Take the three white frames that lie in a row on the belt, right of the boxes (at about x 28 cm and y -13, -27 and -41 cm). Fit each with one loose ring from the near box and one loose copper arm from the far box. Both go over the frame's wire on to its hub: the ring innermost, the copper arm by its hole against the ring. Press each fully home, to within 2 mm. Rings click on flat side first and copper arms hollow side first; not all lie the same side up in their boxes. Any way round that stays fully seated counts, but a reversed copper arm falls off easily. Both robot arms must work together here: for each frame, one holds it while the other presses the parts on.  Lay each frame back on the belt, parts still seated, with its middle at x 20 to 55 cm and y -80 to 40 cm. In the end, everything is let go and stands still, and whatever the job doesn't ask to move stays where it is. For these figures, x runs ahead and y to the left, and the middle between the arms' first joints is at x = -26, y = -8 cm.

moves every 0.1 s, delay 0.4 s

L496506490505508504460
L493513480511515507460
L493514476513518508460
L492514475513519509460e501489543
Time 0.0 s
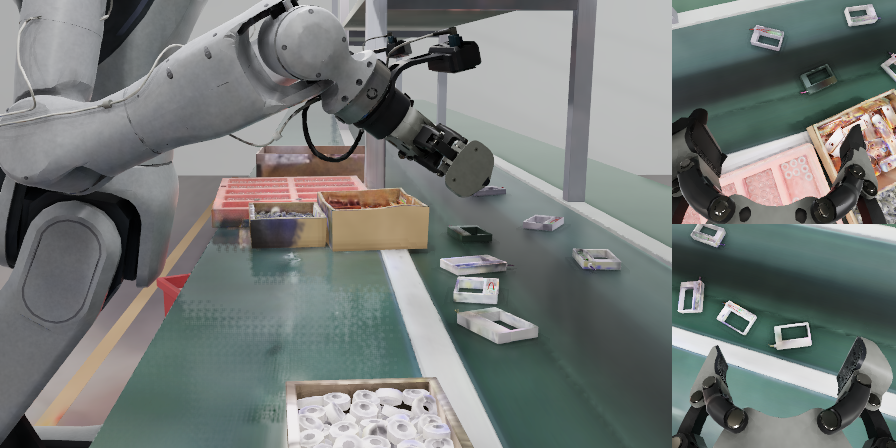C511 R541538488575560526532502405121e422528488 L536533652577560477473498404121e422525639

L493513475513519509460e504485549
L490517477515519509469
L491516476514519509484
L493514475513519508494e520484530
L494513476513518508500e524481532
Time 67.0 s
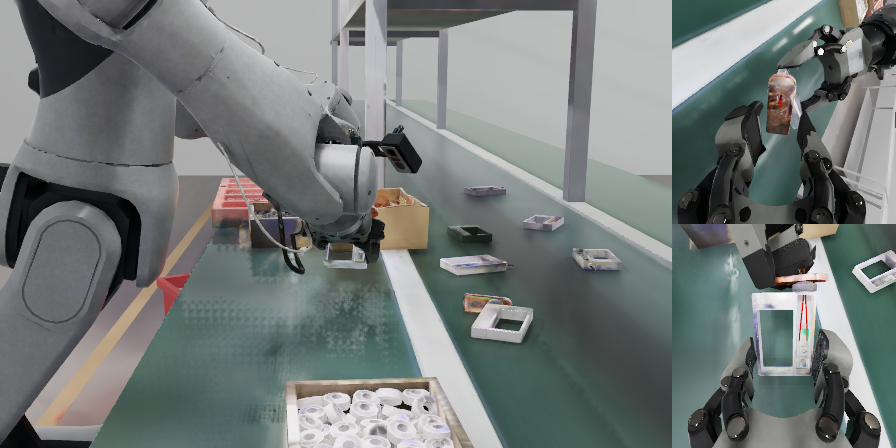C511 R506566529509548587599501489062e449483444 L506559541511552416452429449033e436524641

R535500508481509505490 L505501529510517485500
R534499509481508505490 L504501528510517485500
R535500509481509504490 L504501528510517484500
R535500511481509504490 L504502528510518484500
R535505507485506504490 L504501528510518484500
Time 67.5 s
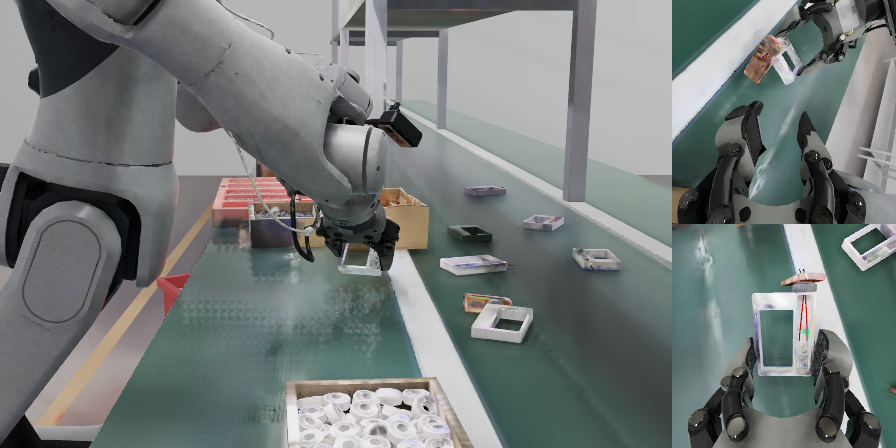C511 R513569528514564576598503480062e452482445 L506555554504558419433442455033e439520651

R537509502489504502490 L504501528510517485500
R534511494494503501490e518512519 L503501528510518486500
R529508493e512511515 L504501528510518486500
R525510490 L504500528511518486500
R522511491 L503500528513519487500
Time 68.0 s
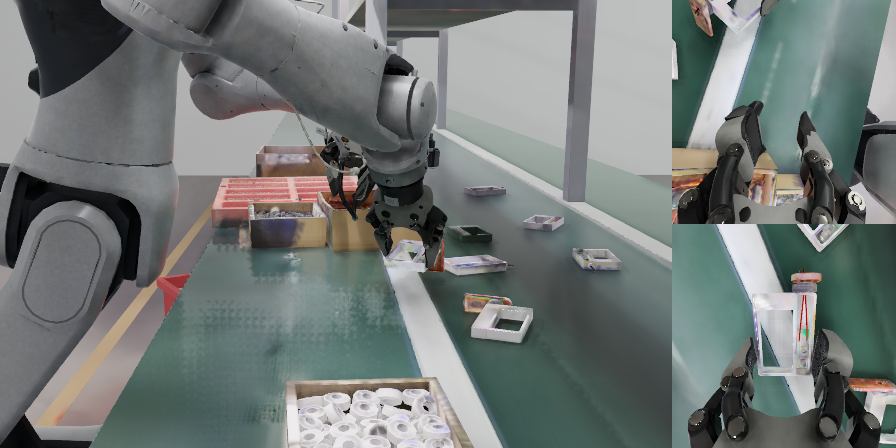C511 R530572530517586549593502464062e464485453 L506556567497571430408471475033e447514660

R517515491 L504500528514519489500e522473519
R514517493 L504499528514518490500e523470519
R506515496 L505500531515519490500
R501512499 L504500528515519491500
R499507500 L504499528516518492500e531452516
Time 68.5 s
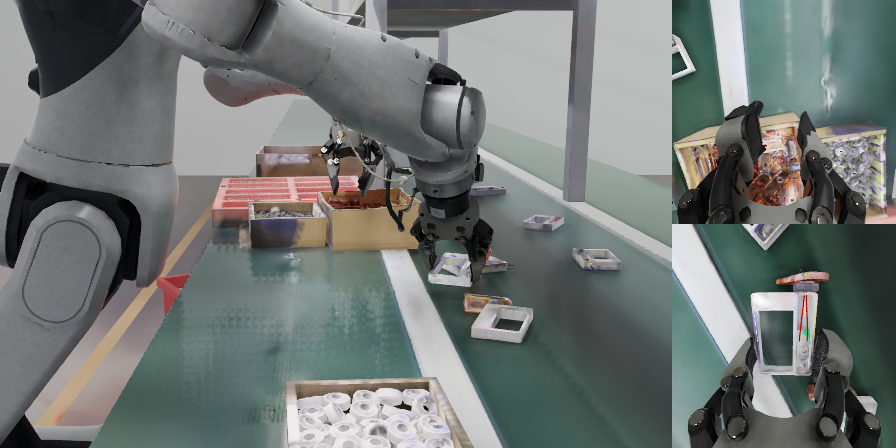C511 R544576526517587546593501462062e471489460 L506556581493585448400495507033e453507666

R498504500 L505499530517518491500
R498502500500500500515 L506499532517519491500
R499502499500500500515 L504499530517519492500e529440501
R499502499500500500513 L506498532518519491500
R498502499 L505498529517519491500
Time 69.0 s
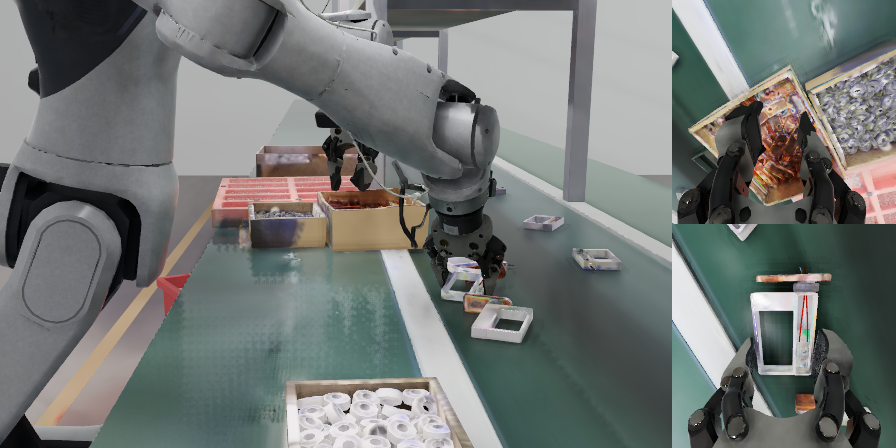C511 R547581525517587546593501462062e473491464 L506557594492596474409504540033e465489673

R499502499 L504505523513516493500e515466489
L504512520511513495500e511479489
R498489494 L503508513506507497500
R495477488 L502502504
R496467483500500493500 L503498500e505486494
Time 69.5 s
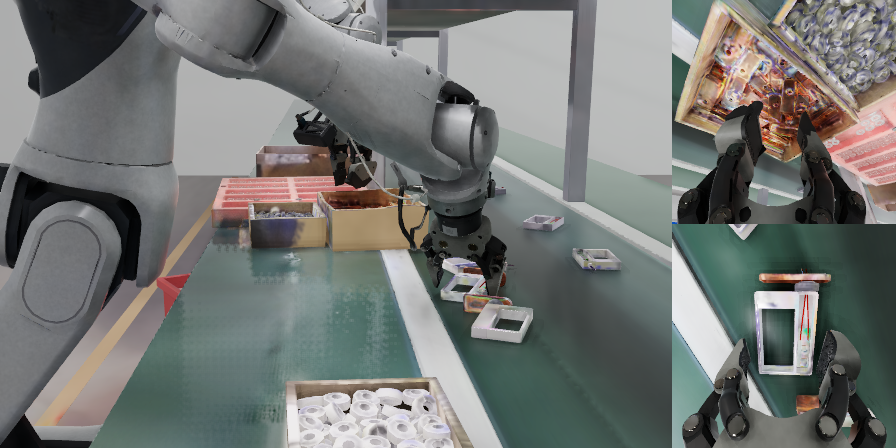C511 R547581525517587546593501462076e473490463 L507558608503600504428499569033e477465673

R497464482500500487500 L502499500e507481491
R496478488501500492500 L504498501
R497492495 L503499501
hold
hold
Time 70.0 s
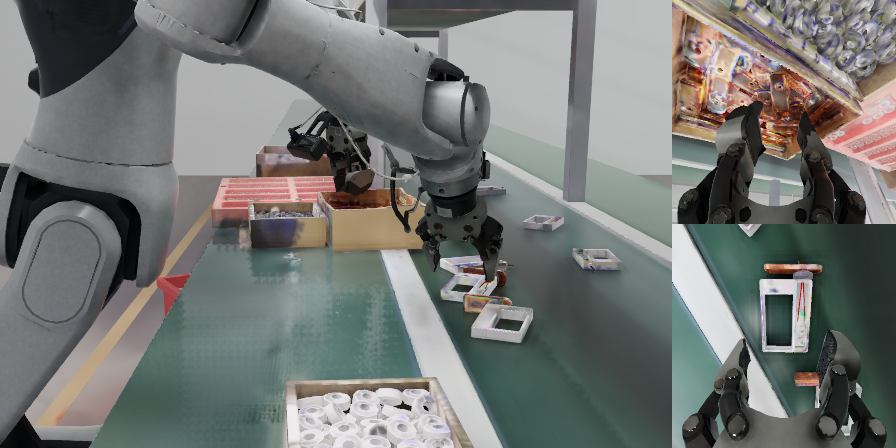C511 R546574521520587545593498462076e469487458 L507561612506599510434496575033e481459670

hold
hold
hold
hold
hold
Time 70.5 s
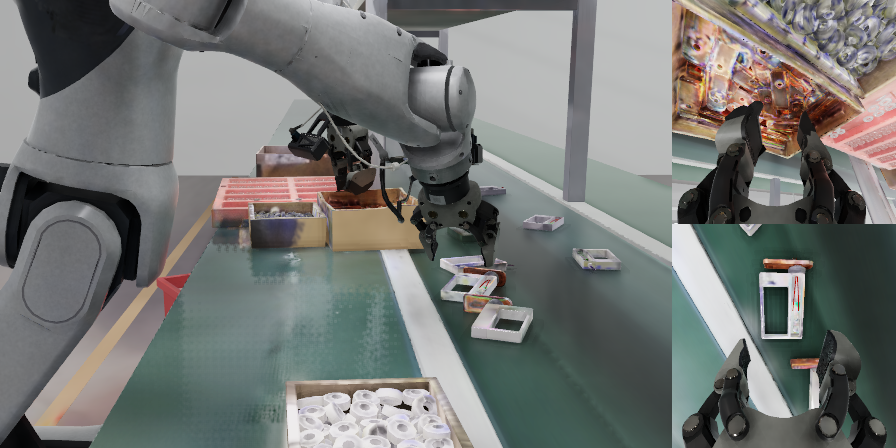C511 R545569518526585546592492462076e465484453 L508560612506599511434496575033e481457669

hold
L501512501500499501500
L501524502
L498529504
L497527503501500502500e508502486
L498519502e510493484
L501509503
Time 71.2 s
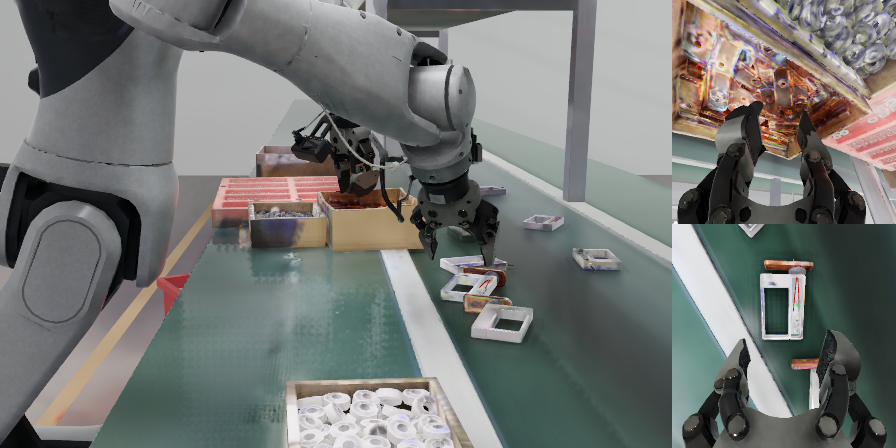C511 R545569518526585546592492462076e465484453 L509563612507599510434497575033e482457667

L502503503
L500501501
L499501500500500501467
L499501500500500501467
L499501500500500500479
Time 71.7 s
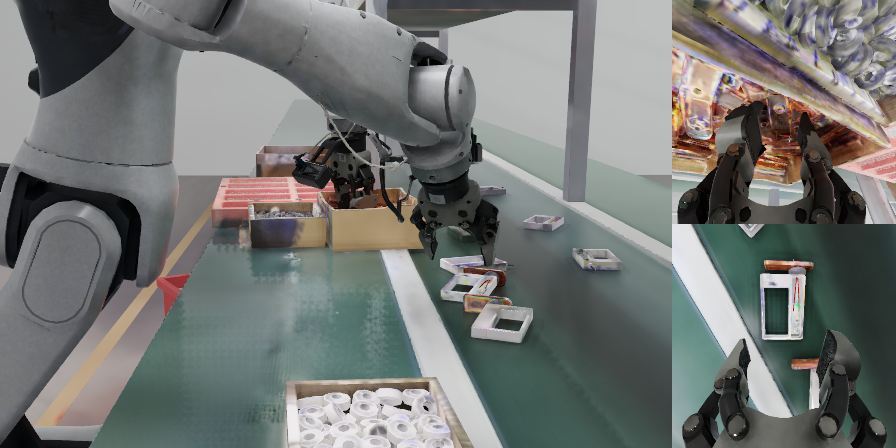C511 R545569518526585546592492462076e465484453 L509572613505599511433495575033e485459663

L499501500500500500479
L498501500500500500479
L498501500
L498501500
Le501496498
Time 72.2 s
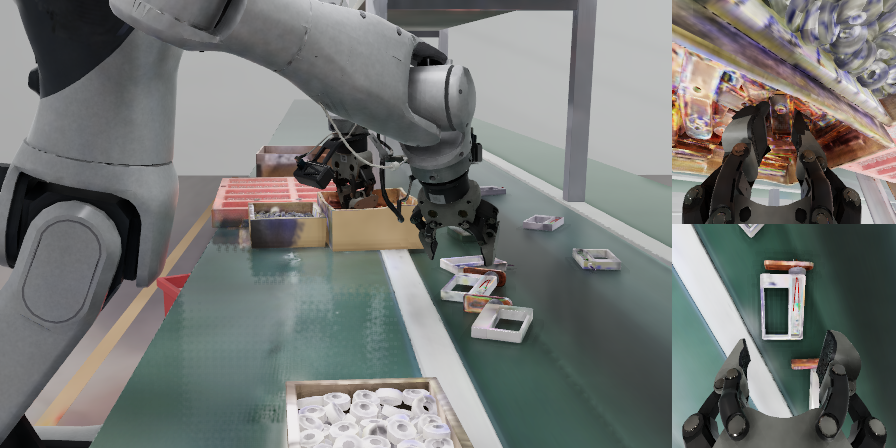C511 R545569518526585546592492462076e465484453 L509572613505599511433495574022e485459663

Le501496498
hold
hold
hold
hold
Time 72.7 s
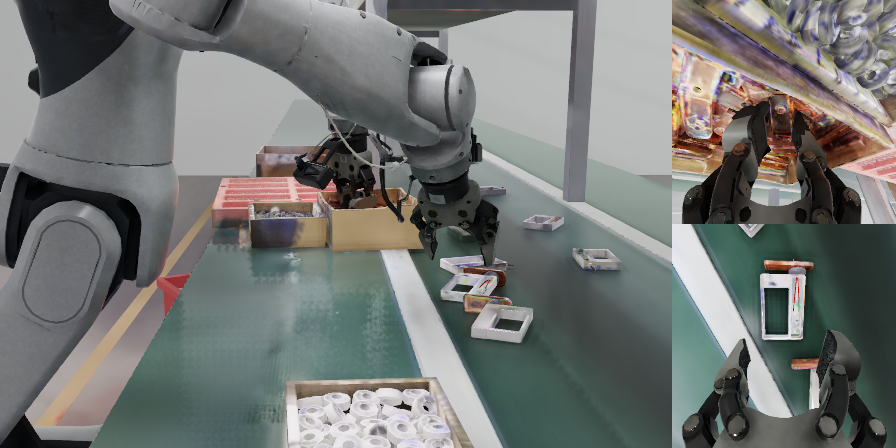C511 R545569518526585546592492462076e465484453 L509572613506599511433496574022e485458662

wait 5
R495495504505503507500 L498496500
R490490509511507513500 L498491500
R492487508512509514500 L501474499498500500490
R491487507512508515500 L504461497496499499490e496463506
R491488506512508515500 L507466488486495498490e489468516
R491488507512509514500 L508476483479493498490
R490488508512509514500 L505485483477492499490
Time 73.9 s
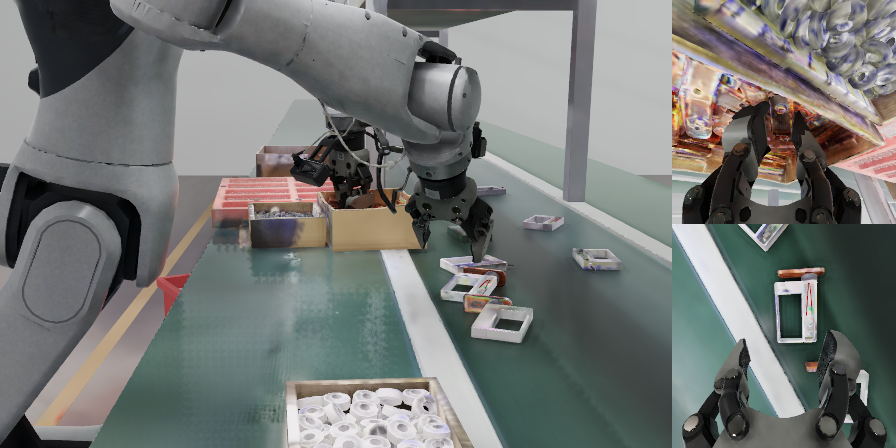C511 R541566521519582554590508457076e465484453 L508570613504599511434495575022e484456664

R489489507511508515500 L505487480475492498490
R490489506511508515500 L503490480475491499490
R490489507512509515500 L502491481476491500490
R489490507512509516500 L503490480476492499490
R488491507512508516500 L503491481476492499490
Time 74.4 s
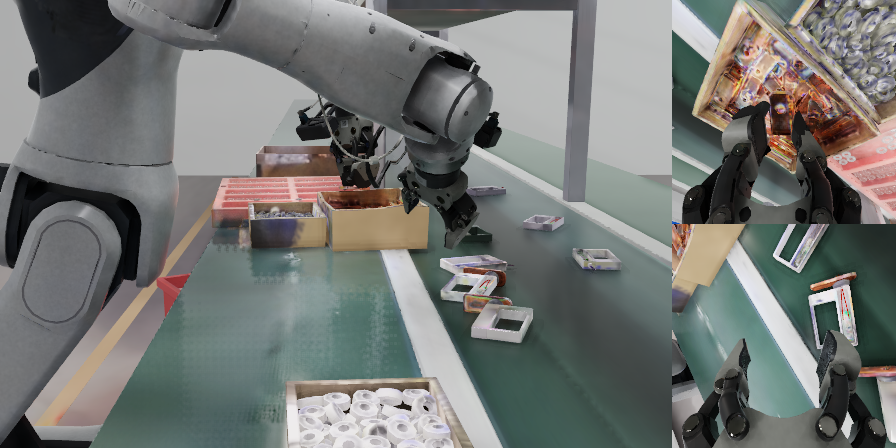C511 R535558527506570571575543450076e464484452 L510557605506598479427519565022e477449674

R489490507512508515500e491508498 L502491481476491500490
R489490507512509515500e490508498 L503492482476490501490e484522511
R488490508512509516500 L504491481477490504490e489523507
R486490509512508516500 L504492479478489506490
R486489509512508515500 L505490477479488508490
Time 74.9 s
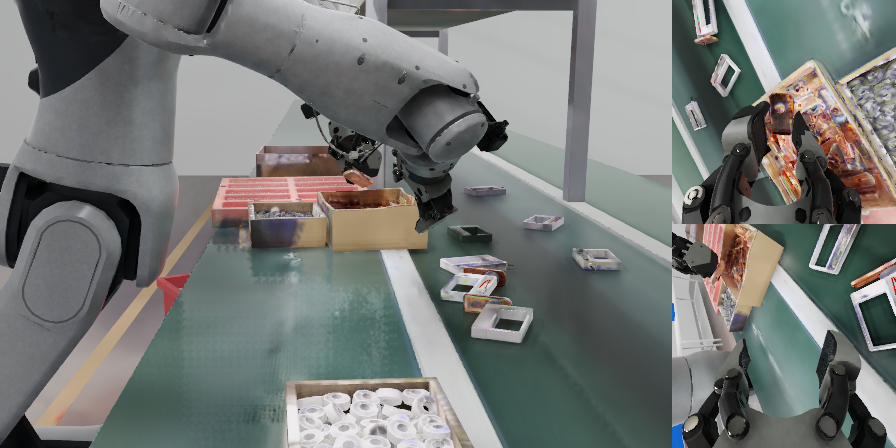C511 R529551532500553585552573455076e462485452 L511552593514578439419545539022e467456684

R486490509512507516500 L503491476480489511490
R487490509512507516500 L504489475481489514490
R487490509512508515500 L504489475482489516490
R486489509513508515500 L505489474484489517490
R485490509513508516500 L505490474485489518490
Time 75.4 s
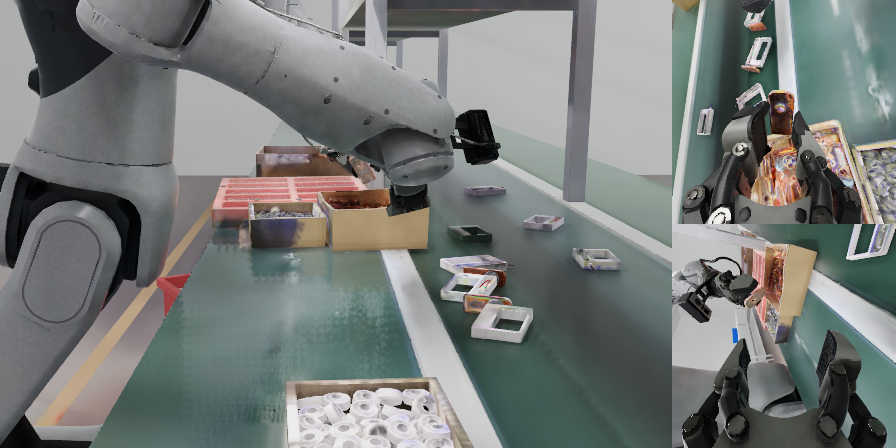C511 R523544537503532595521593469076e457488450 L512546581523549416411545502022e463466686

R486490510512508516500 L504488474485490518490e501521491
R486490511512507516500 L504489474485490518490e500522491
R491493517509505511500 L504489474485490518490
R496498523504503506500e497512505 L504489474485490518490
R498499516502500503500e499510505 L503493485491494510490
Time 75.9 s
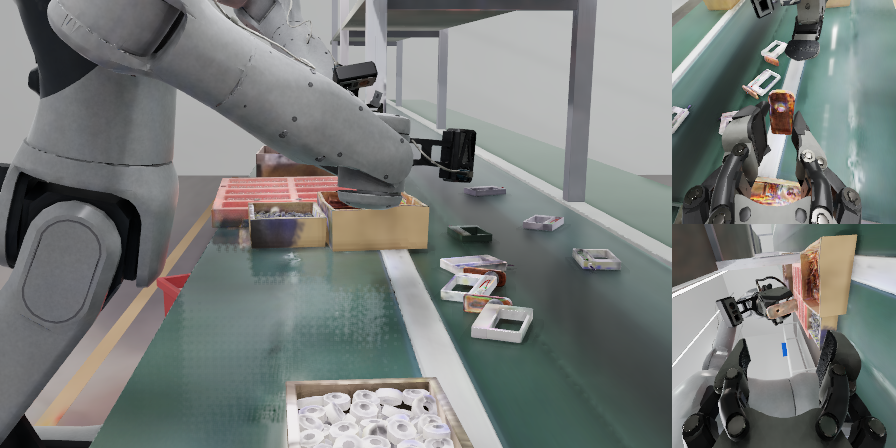C511 R518537542512510599491599491076e452490448 L514540568529529409404511473021e465474682

R498498507 L501498495498499503490
R500501501 L502500500
L502499500
L503499500
L503499500
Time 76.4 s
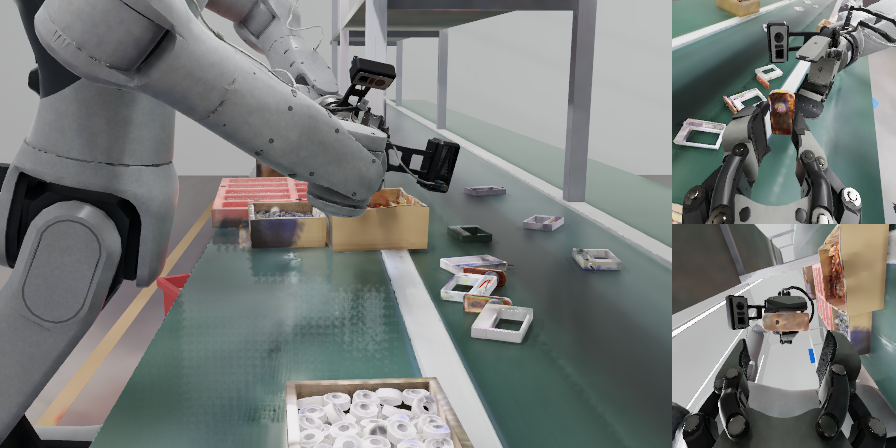C511 R515534549517501598477597503076e449492448 L515536558536517408410479461021e466483678

L502499500
hold
hold
hold
R502500510501501500500
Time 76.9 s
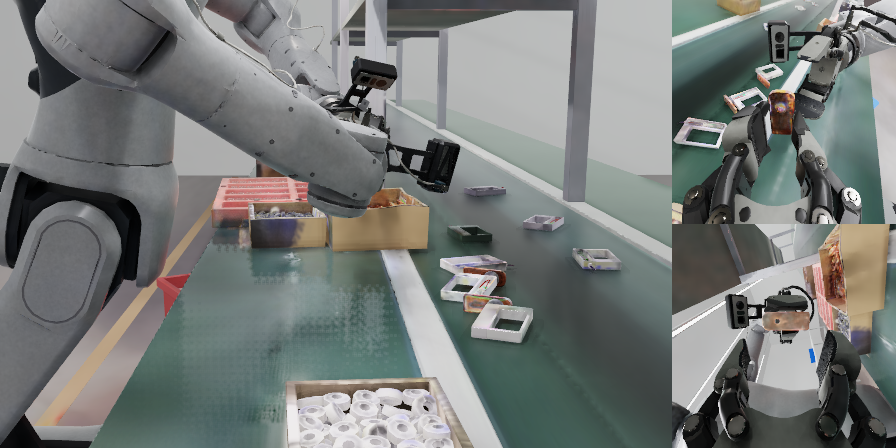C511 R515535549517501598477597503076e449493449 L516536558536518408410479461021e466482678

R504500521501503501500
R503500524
R500499521502501501500
R501498514
R500498510
R500499505
R500499503
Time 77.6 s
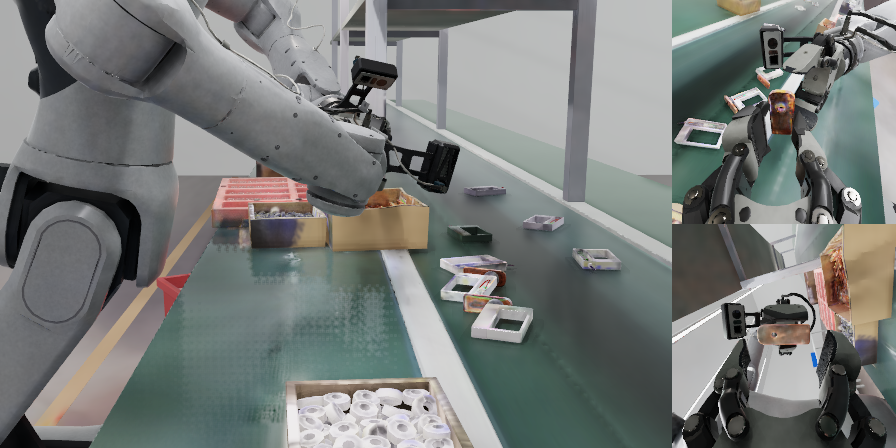C511 R517535556520501598476597504076e451495451 L516536558536518408410479461021e466482678

R500499501500500500460
R500499500500500500460
R500499500500500499460
R500499500499500499460
R500499500499500500460
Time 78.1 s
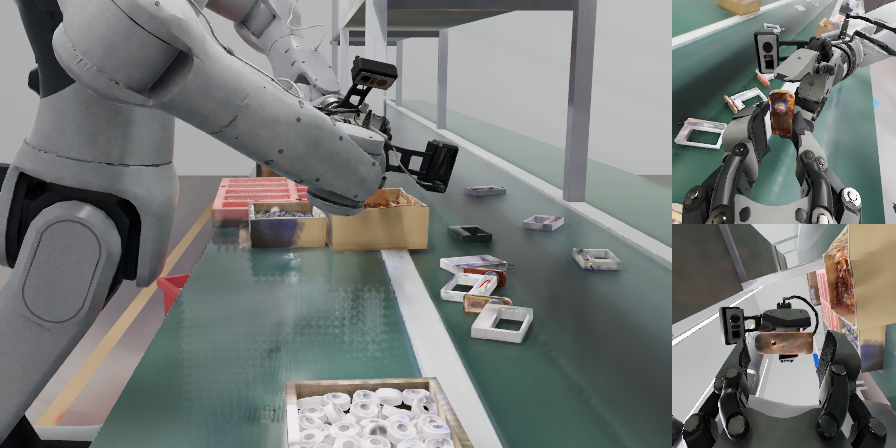C511 R517535559521500598475597506070e452497452 L516536558536518408410479461021e466482678

R500500500500499500460
hold
hold
hold
hold
